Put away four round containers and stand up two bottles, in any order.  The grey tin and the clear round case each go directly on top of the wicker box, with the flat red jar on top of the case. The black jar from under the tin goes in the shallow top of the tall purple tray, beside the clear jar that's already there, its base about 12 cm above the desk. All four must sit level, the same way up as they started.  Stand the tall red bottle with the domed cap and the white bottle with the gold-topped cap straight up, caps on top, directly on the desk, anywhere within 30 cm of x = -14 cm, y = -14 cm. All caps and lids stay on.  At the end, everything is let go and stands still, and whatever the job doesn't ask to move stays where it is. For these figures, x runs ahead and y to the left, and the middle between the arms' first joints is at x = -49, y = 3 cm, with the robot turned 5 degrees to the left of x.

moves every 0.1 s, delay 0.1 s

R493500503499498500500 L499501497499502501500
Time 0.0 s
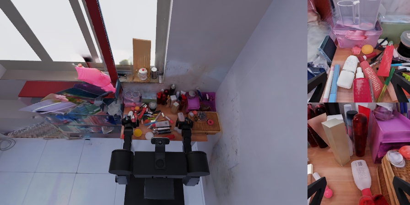C559 R572815404502536593600501497099e581812283 L456815404501538593600499499099e443812284

R486500505497498500500 L497501494497505502500
R474498510496495500500 L493502490495508503500
R464496515496493500500 L488500486495510505500
R465496515496494500500 L488501485496508504500
R465499514495494500500 L487502485496508504500
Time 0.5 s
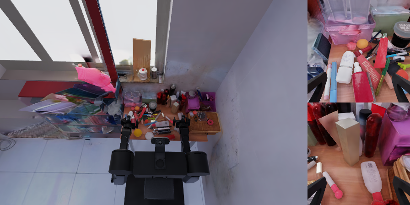C559 R563814407496541591600499504099e579812289 L456816402512544589599501486099e436810284

R464502513494493499500 L490502485495510504500
R461501514494493499500 L486501484494510506500
R473500510496496500500 L488500489496505504500
R473500510496495501495 L490499490497505503500
R469503511494494500495 L493501486495509503500
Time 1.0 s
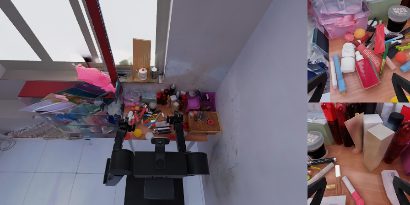C559 R549812413488548587599499514098e575812299 L453817396523552582596504471099e424805282

R461500515494493500500 L487502484495510505500
R472498511496495500500e497496523 L488501489497506504500
R474501511496495499500e501495523 L491502489496506504500
R471506512494493498500 L493503486494509503500
R465505517494492499500 L487503484494510505500
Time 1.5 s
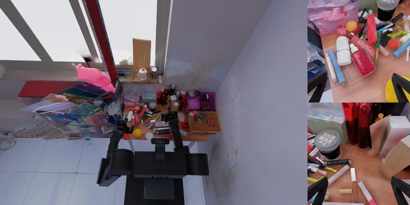C559 R535812418481555581597498524094e572811310 L452818391533559574590505457099e414800281

R464505520495492500500 L487505484494511505500
R462510520495491501500 L488506483493511505500
R464514520494491500500e497487534 L486508484492510506500
R468516522495491499500e500485536 L486509484492510505500
R470516523496490498500 L488510483492511505500
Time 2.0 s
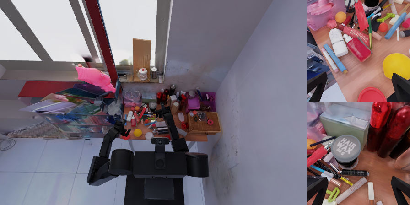C559 R519814428469560574592500539094e569806325 L448817384542567561579506439099e402791282

R480518520495493498500 L488509485492510505500
R482517514496495499500 L487508484492511505500
R481514510496495500500 L486508482491514506500
R486509505497497500500e500491515 L485509484491515508500
R493504502e504493510 L485510489492515508500
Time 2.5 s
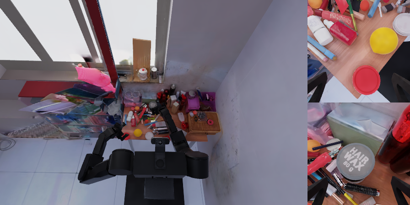C559 R510819436463563568587499549094e568801336 L444821374548578540562502421099e392781285

R497503499 L491514491493515508500
R502504500 L492517494495512509500
R501502500 L495514497496508507500
R500502500 L495512498497507506500
R500502500 L494510499498507506500
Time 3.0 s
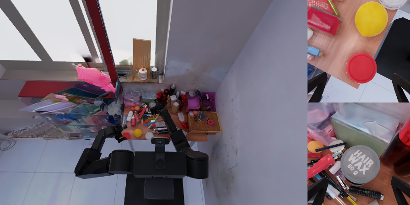C559 R508819436462563568587499550094e569799338 L443827370546586522542501409099e388776293

R501502501e506496505 L494509500498505505500
Re507496506 L494509500498505505500
R502500501 L494508500498504505500
L494508500498504504500
L495508499498505504500
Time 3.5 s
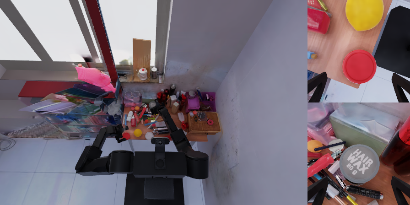C559 R509820436462564567587499550094e570798339 L443830369542589515532501405099e388775297

L495506500499502503500
L496503502
R498500499 L496502501
L496502501
L496502501
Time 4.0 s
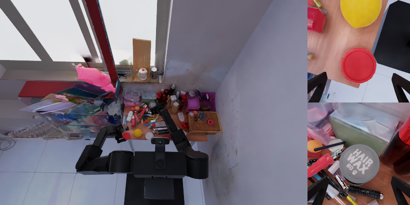C559 R509820436462564567587499549094e570798339 L443832368541590512528500404099e388775298

L496502501
L497501501
hold
hold
hold
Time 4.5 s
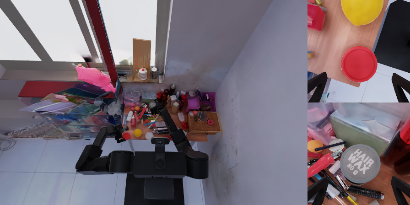C559 R508820436462564567587499549094e570798340 L442832369540591512529500404099e388775298

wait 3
R499502502 L500502500
R499504504 L501504500
R497508508 L503509500
R495510513 L505513500
R492511514 L509514500
R490511512 L510514499
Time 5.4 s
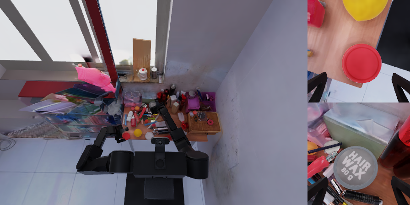C559 R509822440463563568587499549094e570797342 L441835369538591513529502404099e389777299

R491511508e496490514 L509512500
R494511507e498490513 L509511500
R496509507 L508509500
R499508508 L508508500
R498507505 L507506500
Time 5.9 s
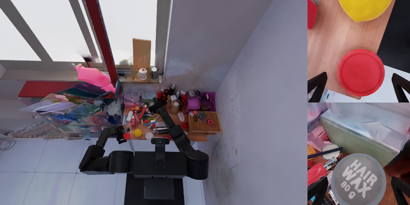C559 R505826444462563568587499549094e567793347 L443840370539591513529501404099e392780299

R495504503 L507505500
R494500501 L506503500
R496499501 L505502499
R497499501 L505501499
R497499501 L505501499
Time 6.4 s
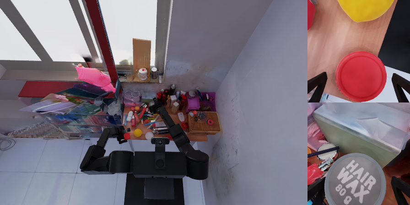C559 R505828445463564568587499549094e567792348 L444842370539591513529501404099e393781299

R497498500500499500461 L504501499499500500460
R497498500500499500461 L504501499499500499460
R498498501500500500475 L505500500500500498462
R499499501500500500479e503497504 L503499500500500499479
R498499500500500500479e503497504 L502500500500500500479
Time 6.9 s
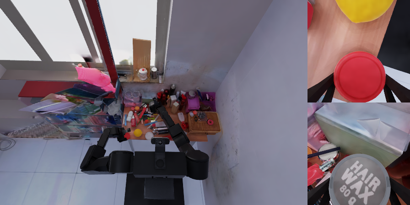C559 R504828445462564567587500549077e567792349 L444842370539591512529501404069e393781300

R502499500500499499479 L502499500500500500479
R505495501 L500498499
R507490501 L498496498
R512478493 L494487498
R516467487 L490478497
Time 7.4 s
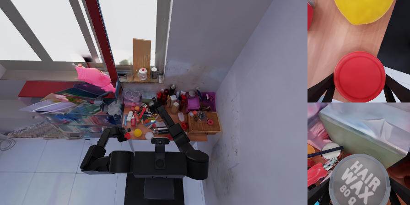C559 R504826444463566565586499551077e568792349 L445841369540591512529499404069e392781300

R522469481503503503490 L488469498
R526480477502504503490 L491464498
R525486475501503502490 L494464499502502502490
R528490477501505502490 L501468500502502502490
R529490479502506502490 L506471502503501502490
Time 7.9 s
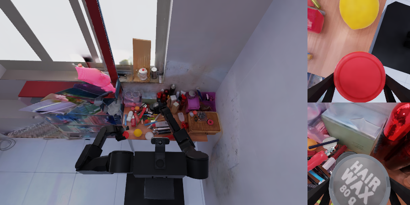C559 R516817435466565568589499546077e578797340 L443829368540591510530497405069e387774299

R530493477501506501490 L512472501503502501490
R520497483500504501490 L508481498502503501490
R521496484501504501490 L513488500502503501490
R525496481501506501490 L522493500
R533495477501507501490 L533493499
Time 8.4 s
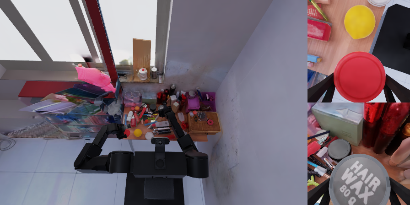C559 R527815427471564571593500538077e584801330 L447821369538592511531499405069e387773301

R523501482500504500490 L528493498502502498490
R521498483501504500490 L527495498502502499490
R525494482501506501490 L529497500e507505514
R533495477501507501490 L541498499502503499490e511509519
R524500482500505500490 L527496498502504500490
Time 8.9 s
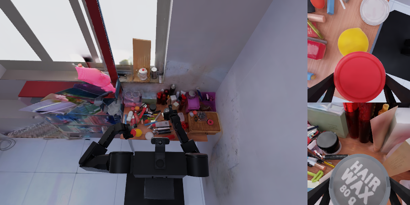C559 R540814418478564574596500529077e591803320 L462821369539591512531499405069e392778306

R521499482500504500490 L523497499
R524495481501505501490 L524498500
R533495477501507500490 L534497500e512507518
R524500482500505500490 L524496499502502499490e504498516
R521498483501504500490 L512496498502503501490
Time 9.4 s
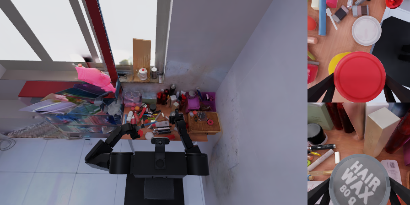C559 R553814409486564575598499519077e597804308 L475822369540591511530498405069e397783312

R525495482501506501490 L507497500
R534495477500507500490 L510497501
R522499482500504500490 L510496500e499495510
R521498485500505501490 L505496499e494490510
R526497485500508501490 L497496499502502502490
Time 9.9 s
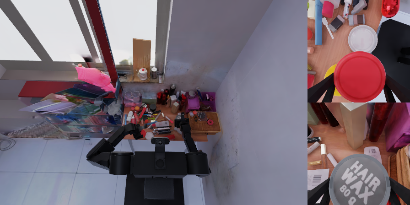C559 R564814402493564576599499510077e603804298 L481822369541591511529498404069e399783316

R535496482501509501490 L494497500
R522500486500505501490 L496497499
R523499488499506501490 L496496499e492489505
R527497489500508501490 L496497500e492488506
R537496486501510501490 L497498500
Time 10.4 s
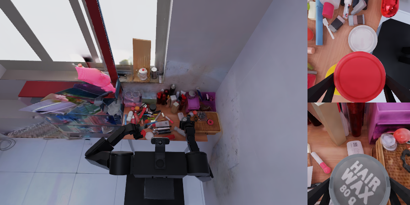C559 R578813397503564577600499497077e605803291 L480821369540591512529500404068e397780318

R523501488499506501490
R522500489499506501490 L502500499
R528496489501508501490
R537496486501511500490 Le496493505
R524500488499507501490e502498487 Le496492506
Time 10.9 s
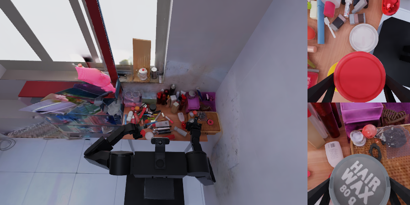C559 R593812392515563576598499482077e608801284 L480821369540591512529500404068e396779319

R521499491500506501490 L497499500
R529498489500508501490 L498499501
R534501486499510501490
R523502489499506501490
R520502494500504501490
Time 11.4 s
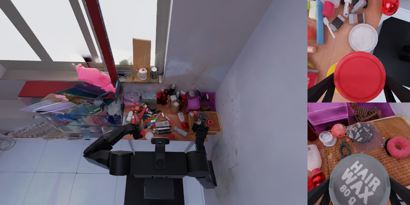C559 R607812387525563573595499468077e609800279 L480821369539591512528500404068e395777320

R521504495500504501490
R524506494499504500490 Le497494505
R519507494498503500490 Le497493505
R515506495498503501490
R511504496
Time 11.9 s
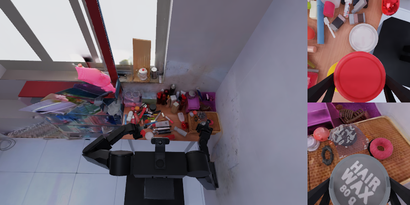C559 R616812386529563572593499463077e611798277 L479821369539591512528500404068e394775321

R510504497
R510504498
R509505498
R509505498
R509505498
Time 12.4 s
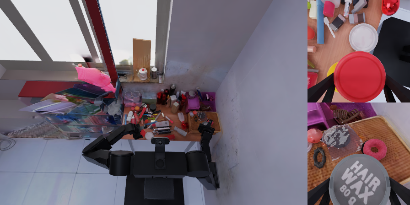C559 R619813386530563572592500462077e612797276 L479821369539591512528500404068e394775321

R508505497
R505504497
R502503497
R501503497
R501503497
R501503497
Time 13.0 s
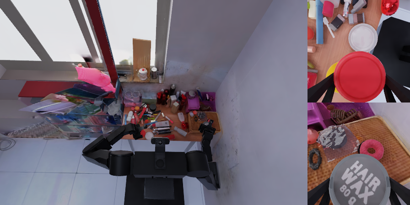C559 R621814386530563572592500462077e613797276 L480821369539591512528500404068e394775321

R501501498
hold
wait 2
R500502500 L507501502
R500503500 L514502503
R500506499 L528505504
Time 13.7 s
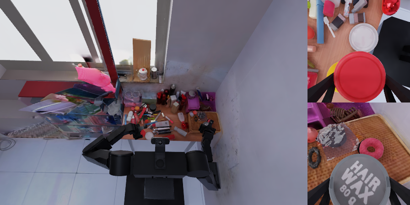C559 R622814386530564571592500462077e614796276 L480821369539591512529500404068e395776322

R499508499 L538509505
R499508499 L530509503
R497509499 L519517505
R496511499 L514525507e515509509
R496513499 L514530504e515510507
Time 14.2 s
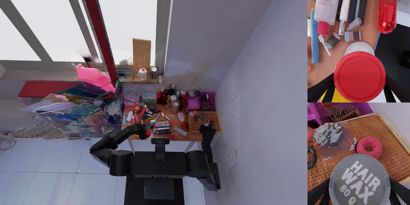C559 R623816385531563572592499461077e614796275 L492824370540591513528501404068e404782326

R495514499 L509530501
R495511499 L501527502
R495509499 L500525499498498502490
R494507499 L502522496
R494505500 L503520494
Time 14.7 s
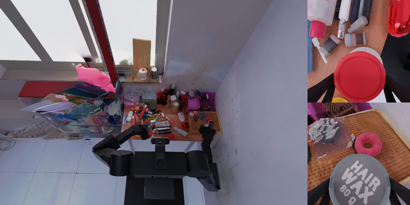C559 R624819385531563571592499461077e613797274 L495833372540591514529502404068e407784328

R494504500 L502518495
R494504500 L501515496
R494504500500500501519 L502512495
R495503500500500501519 L502510495
R497502500499500500516 L502510495
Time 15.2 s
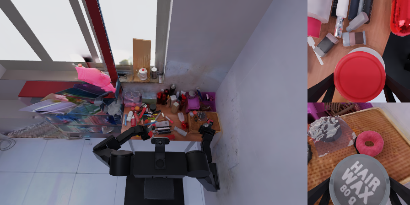C559 R623820385531563571592500461085e612797274 L495836373540591514529502404068e408785328

L502510495
R499496499 L502507495498500500521
R500491497 L501503498500500500521
R498478494 L500501500500500500517
R496466491501499499500
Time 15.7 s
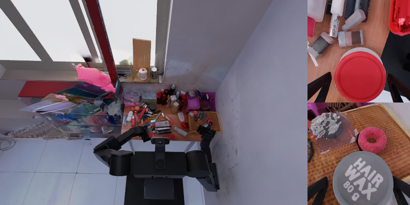C559 R621820384529565570592501461094e612797274 L495838371539591513529501404086e408786327

R486463497502494498496 L500497500
R479465503502491498500 L500493500
R485478504502493498500 L501492500
R479487510501491498500 L501484501
R472493514499489499500 L501474501
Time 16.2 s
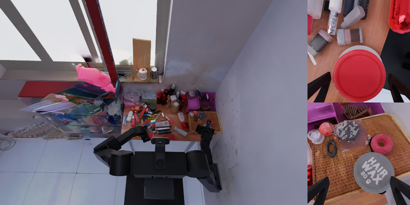C559 R613810382522566571595500470091e615795274 L495838370538592511529499404087e408786327

R466491519500487499500 L500468502
R467491519500487500493 L495462507504500498500
R467493517500486500493 L489459510504499499500
R467495517499487500500 L487458510504499499500
R468497517499488499500 L482464510505498498506
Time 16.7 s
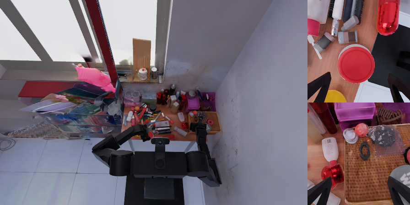C559 R596809390506568573600500492083e616796283 L494827369539592509529497404087e405784327

R468498518499487499500 L475470509505497497506
R468499517498487500500 L469475508504495498500e471473491
R482500511499493500500 L479483506503497499500e480480496
R483500512500495500500e493504516 L477487505504497498500
R475503514499493500500 L472486507504495496500
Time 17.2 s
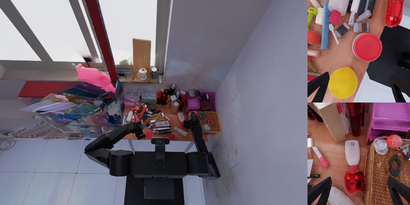C559 R582808396492569572599499512083e615796294 L484818372542590515535499406092e396775324

R465503519499491501500 L458489506503493498500
R478499514500495500500 L469494502502495499500
R481502513500496499500 L474494501502495498507
R475505515500495499500 L472492503502495496507
R466505519500493500500 L458493503502493498500
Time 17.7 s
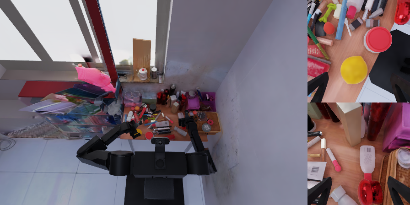C559 R569810402483570569597500523083e611798302 L472816374546586522543500410096e388768317

R477500515500496500500 L467494505502494500500
R480502514500496499500 L470497504501494500500
R475504516500495498500 L472495504502494497500
R467505519500494499500 L461496504501493499500
R476501515500495500500 L468497504500495501500
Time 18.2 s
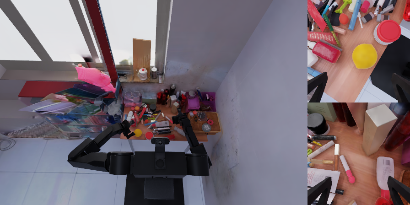C559 R554812409476570567594500533083e605800312 L459814375549582529551500414098e381759309

R479504514500496499500 L479497505501496500500
R476505516500495499500 L486496503501497499500
R467504519500493499500 L482497502500497500500
R477501514500496500500 L484496503
R479503514500497499500 L489497503
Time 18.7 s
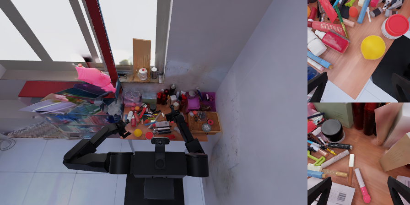C559 R540814416469570564590501543083e597800322 L451813376549582532555499417098e378754305

R475505516500495499500 L493497501
R466505519500493499500 L495497501
R478501515500496499500 L494497502
R480505515500496499500 L494497502
R476509517500495499500 L494496502
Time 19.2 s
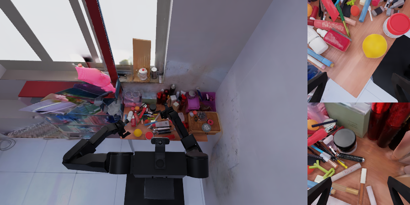C559 R528815423463570562586501551083e590798331 L450814376548582532556499417098e377753305

R469510520499494499500 L496497502
R479504515500496499500 L498498501
R487508514500497498500
R488512514500497499500
R488515514499497498500
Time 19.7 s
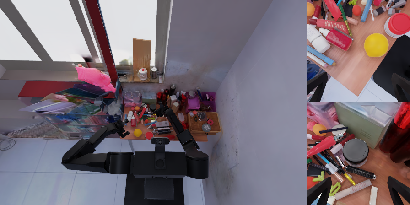C559 R516819429457569558581501559083e584796339 L449813377548582532556500417098e377752305

R488509513499497498500
R492507511
R496505509500499499500
R496504506
R497504506
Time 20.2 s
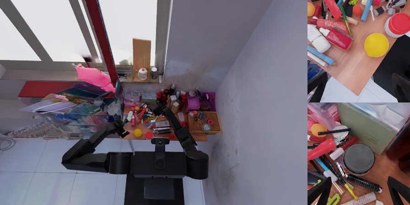C559 R511824433455570556578501562083e580793344 L449813377548582532556500417098e377752305

R495503507500499499500
R495502507
R497502508501499499500
R498502506
R500501504
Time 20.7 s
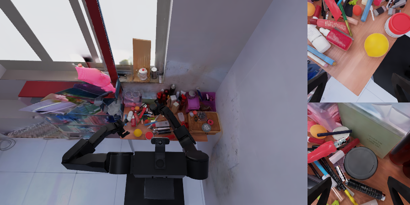C559 R509826435454570555577501563083e578792346 L449813377548582532556500417098e377752305

R500499503
R500498503
R500498503
R500497503
R500497503
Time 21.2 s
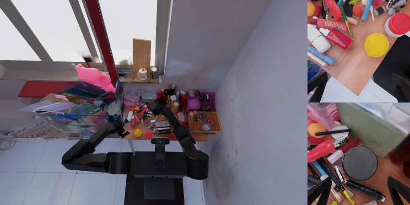C559 R509826436454570555577501563083e578792347 L449813377548582532556500417098e377752305

R500498502
hold
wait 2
R499503501
R498504502
R495507505
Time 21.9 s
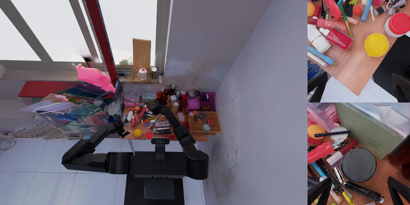C559 R509826437455570555577500563083e577791347 L449813377548582532556500417098e377752305

R493509508
R493511508
R495512507
R496511506
R497510506
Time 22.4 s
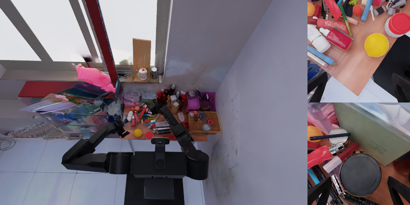C559 R505831440454570556577500564083e573789351 L449813377548582532556500417098e377752305

R497508506
R497507505
R498505503
R499503502
R500501502
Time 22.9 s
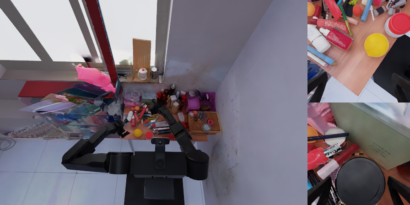C559 R504834442455570555577500563083e570787353 L449813377548582532556500417098e377752305

hold
hold
hold
R500499500500500500462
R500499500500499500462
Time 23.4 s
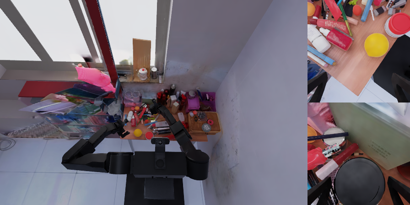C559 R504834442455570555577500563076e570787353 L449813377548582532556500417098e377752305

R500499500500500500476
R501499501500500500479
R500499501500500500479
R501499501500500500479
R500493500
R500486501
R504473496
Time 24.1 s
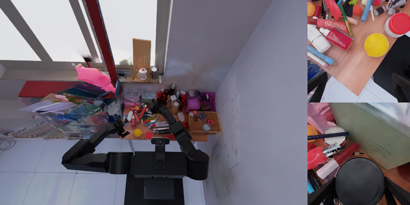C559 R504834442455571554577500564067e571787353 L449813377548582532556500417098e377752305

R507462491
R518456481503501503490
R527462470502501503490e538515473
R530470470502502503490e537514472
R530474477503502501490
